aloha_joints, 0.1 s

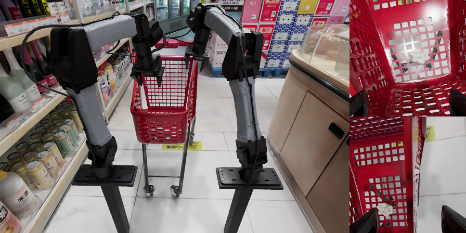R joints 24 118 135 -88 1 31, 404 -74 685, 31 13 -94, -10 -98 -17, 60. L joints -28 87 91 -78 -5 -18, 285 113 661, 29 -6 -95, -17 -99 1, 78. Camera -424 -10 971, 83 3 -56, 3 -100 -1
[-0.496, 1.520, 1.595, -1.354, -0.087, -0.319, 0.79, 0.412, 2.058, 2.364, -1.530, 0.009, 0.539, 0.61]

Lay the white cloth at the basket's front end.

done
